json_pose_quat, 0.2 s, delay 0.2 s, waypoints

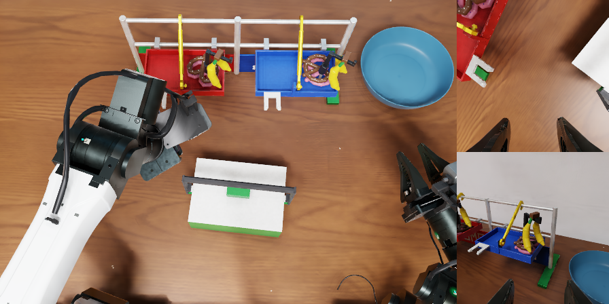R 259 -253 237, 93 37 -4, 37 -93 0, 34. L 297 148 207, 43 -13 -89, -81 -50 -32, 33. Camera 28 32 901, 33 1 -94, 1 -100 -1
{"right": {"position": [0.259, -0.253, 0.237], "rotation": [0.129, -0.709, -0.135, -0.680], "gripper": 0.034}, "left": {"position": [0.297, 0.148, 0.207], "rotation": [0.055, -0.836, 0.497, -0.226], "gripper": 0.033}}

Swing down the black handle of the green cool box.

{"right": {"position": [0.260, -0.253, 0.237], "rotation": [0.134, -0.709, -0.132, -0.680]}, "left": {"position": [0.281, 0.119, 0.209], "rotation": [0.073, -0.786, 0.584, -0.190], "gripper": 0.034}}
